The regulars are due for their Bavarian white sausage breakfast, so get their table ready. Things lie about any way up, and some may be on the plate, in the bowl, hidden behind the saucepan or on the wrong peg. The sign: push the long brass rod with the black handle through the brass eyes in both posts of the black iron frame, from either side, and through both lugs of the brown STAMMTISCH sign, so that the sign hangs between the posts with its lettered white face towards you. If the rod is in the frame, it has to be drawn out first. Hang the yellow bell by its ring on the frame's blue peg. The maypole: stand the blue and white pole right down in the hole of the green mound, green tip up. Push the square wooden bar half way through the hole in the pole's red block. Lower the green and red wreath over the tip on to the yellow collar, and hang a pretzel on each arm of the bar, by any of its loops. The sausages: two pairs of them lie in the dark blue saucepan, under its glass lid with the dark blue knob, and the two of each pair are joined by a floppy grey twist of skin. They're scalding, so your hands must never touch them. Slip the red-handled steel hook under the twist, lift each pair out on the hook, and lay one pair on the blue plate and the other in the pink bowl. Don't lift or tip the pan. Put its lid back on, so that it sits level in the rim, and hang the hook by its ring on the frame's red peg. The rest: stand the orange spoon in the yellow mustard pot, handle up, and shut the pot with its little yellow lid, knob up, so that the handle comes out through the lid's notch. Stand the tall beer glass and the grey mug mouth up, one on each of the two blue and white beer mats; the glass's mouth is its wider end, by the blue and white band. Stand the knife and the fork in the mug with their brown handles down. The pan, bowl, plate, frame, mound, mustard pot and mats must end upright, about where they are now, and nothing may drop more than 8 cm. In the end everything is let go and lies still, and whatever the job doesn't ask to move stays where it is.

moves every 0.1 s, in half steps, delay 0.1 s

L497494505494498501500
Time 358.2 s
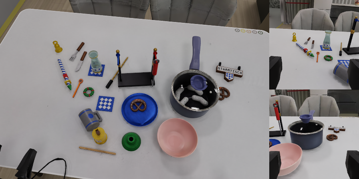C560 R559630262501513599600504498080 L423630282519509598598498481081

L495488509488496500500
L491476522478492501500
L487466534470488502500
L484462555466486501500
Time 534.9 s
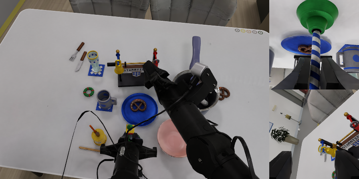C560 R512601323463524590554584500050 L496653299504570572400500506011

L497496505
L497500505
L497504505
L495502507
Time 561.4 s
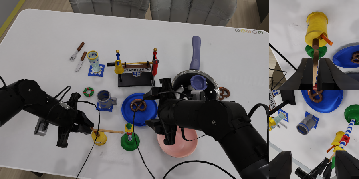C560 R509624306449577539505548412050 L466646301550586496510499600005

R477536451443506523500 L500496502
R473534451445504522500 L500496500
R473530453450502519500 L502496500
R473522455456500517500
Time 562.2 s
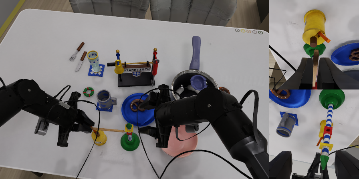C560 R505631301441579519492517402050 L466645301551586497510498600005

R476512461468498513500
R478510461471496512500
R480508460473494512500
R482504460475494510500
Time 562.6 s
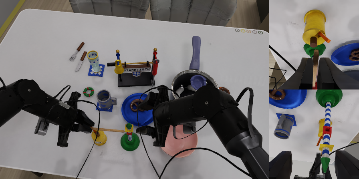C560 R504632302440578516489512401050 L466645301551586497510498600005

R484504460477494509500
R484502460479494509500
R484502460479492509500
R489504463481494507500
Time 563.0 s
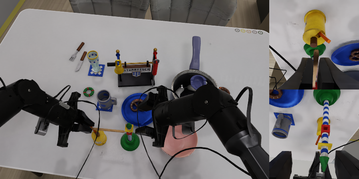C560 R503632301438577514489509401050 L466646301551586497510498600005

R492506471486494504500
R497506480490496501500
R498504488
R499502494
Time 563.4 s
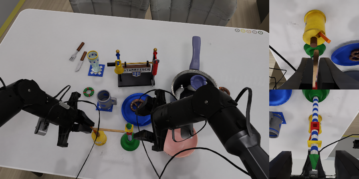C560 R502632297436577508491503400050 L466646301551586497510498600005

hold
hold
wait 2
R486514502
R476526503
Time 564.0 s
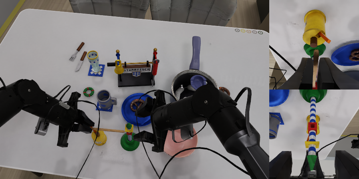C560 R502633297436577506491501400050 L466646301551586497510498600005

R475528506500500502500
R475526508
R477522509
R479518509
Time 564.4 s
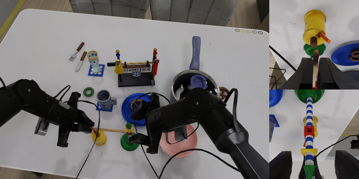C560 R498637296436577504492498400050 L466646301551586497510498600005

R481514507
R483512507504500501500
R485510506
R487510506
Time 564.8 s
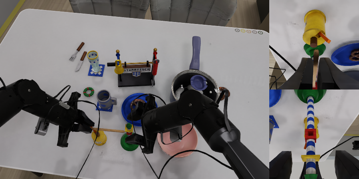C560 R496640297435576504491498400050 L466646301551586497510498600005

R486510504
R488506504
R492502503
R497500505
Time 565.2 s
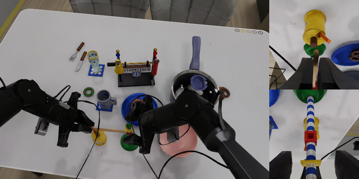C560 R494642297435576504491498400050 L466646301551586497510498600005

R497500505
R497498505
R497498505504498499460
R498498502502498500460
R498498502502498500465
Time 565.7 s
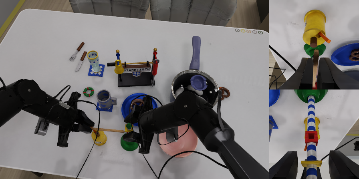C560 R494642297435576505491499400029 L466646301551586497510498600005

R498498502502500500479
R498498502502500500479
R500498502502500500479
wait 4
L497500496500498500496
L497502494500494500496
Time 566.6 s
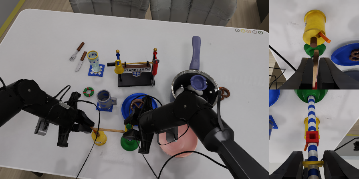C560 R494642297435576505492499400022 L466646301551586497510498600005

L503500495
L510498499
L508498501
L508500499
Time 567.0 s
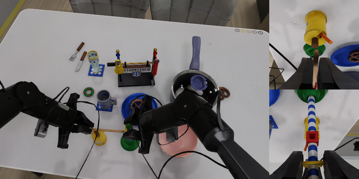C560 R494642297435576505492499400022 L466646301551586498507498600005

L504498499
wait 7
L502500502
L504500499
L508498501
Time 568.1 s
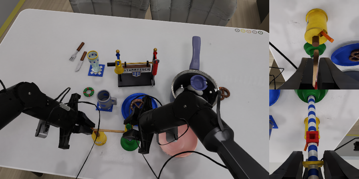C560 R494642297435576505492499400022 L467646300551586498507498600005

L510498501
L512498500
L512498502
L508498503
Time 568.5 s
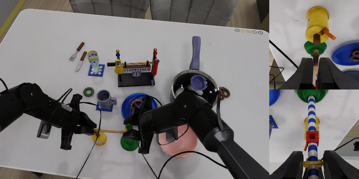C560 R494642297435576505492499400022 L468646300551586499506498600005

L507498503
L503498504
L503500504
hold
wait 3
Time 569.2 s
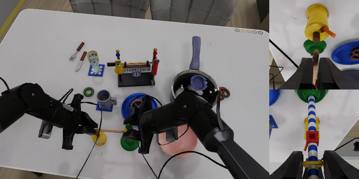C560 R494642297435576505492499400022 L469645300551586499506498600005

hold
hold
hold
hold
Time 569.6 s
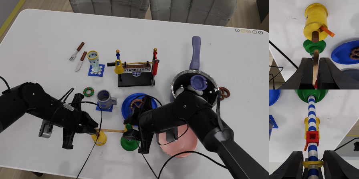C560 R494642297435576505492499400022 L469645300551586499507497600005

L510500501500502498496
L520498501
L535498501
L545498501502500500496
L549496501
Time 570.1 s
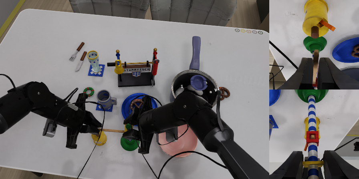C560 R494642297435576505492499400022 L473645300552586498509497600005

L545496501
L533496501
L527496502
L523494503
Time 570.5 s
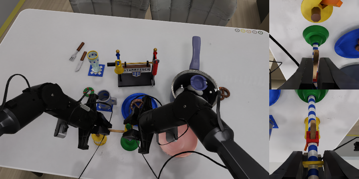C560 R494642297435576505492500400022 L480645300552585497508498600005

L521494503506498499496
L517494504
L515494504
L514496502502500500496
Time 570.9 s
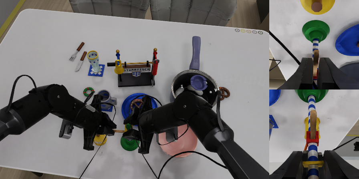C560 R494642297435576505492500400022 L483645299552585498508498600005

L516498500
L512498498
L506498499
hold
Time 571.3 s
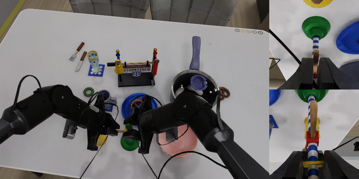C560 R494642297435576505492500400022 L486645299552585498508498600005

hold
hold
hold
hold
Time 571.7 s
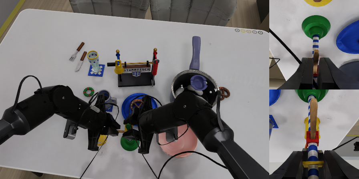C560 R494642297435576505492500400022 L486645299552585498508497600005

hold
hold
R498500500500500500516 L496498501500500500516
R500500500500500500516 L498498500500500500516
R500500500500500500512 L498498500500500500510
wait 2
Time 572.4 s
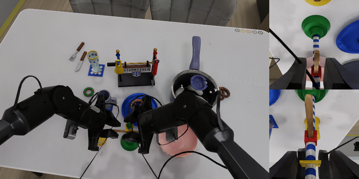C560 R494642297435576505492500400037 L486645299552585498508497600019

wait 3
R514484498 L490486501
R526468498 L482472501
R542450496 L472456502
R553440492 L468444505
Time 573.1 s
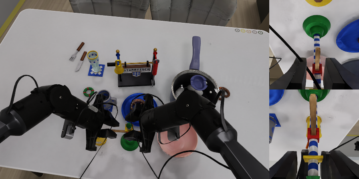C560 R496639298435576507491501400037 L485643299552585498508497600019

R539458490 L466462519498496498500
R521480491 L468484533495492497500
R509496491 L465508552497486496500
R505500493 L463520564497484494500
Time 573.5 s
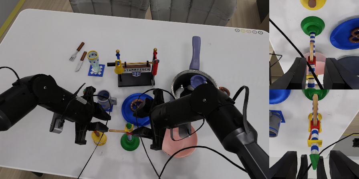C560 R501633298435576507492502400037 L479637302553585500505497600019

R505500493 L470522559497486494500
R503500495 L471524563497486492517
L469528567497484492517
L464532574499482490508
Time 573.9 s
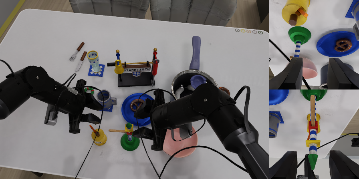C560 R501632297435576506492501400037 L472641311554584502498499600032

L460534575499482490515
L460534575501482490514
L460536575501482490506
L476524554501488492500
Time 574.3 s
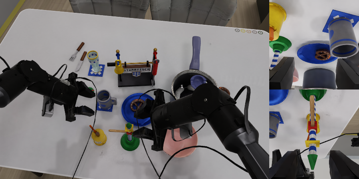C560 R501632297435576506491500400037 L464647323556583508488499599050

L476524554501486492515
L472528559501484490515
L463536566502482490507
L475524550503486492500
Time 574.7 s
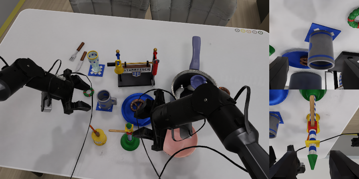C560 R501632297435576506491500400037 L460652330557581511481500598064

L478522546503488492500
L482518543503488492500
L480520541503488492500
L483514535503490492500
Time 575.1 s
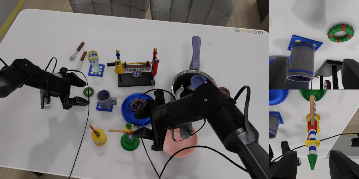C560 R501632297435576506491500400037 L454658338558580516473500596064

L486510530503492492500
L490506526503492493500
L493504523503492493500
L495502521503494493500
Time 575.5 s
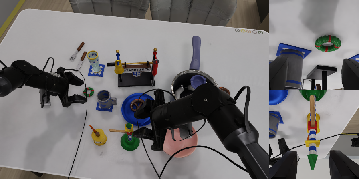C560 R501632297435576506491500400037 L451662342559579519469499595064

L495500519503494493500
L496498517503496493500
L496498515503496493500
L496498515503496493500
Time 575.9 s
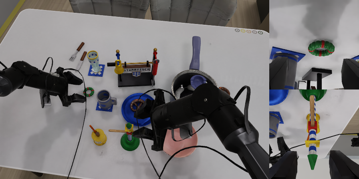C560 R501632297435576506491500400037 L450664344559578521467499594064

L498496512501496496500
L499492510
L501490508
L503490506
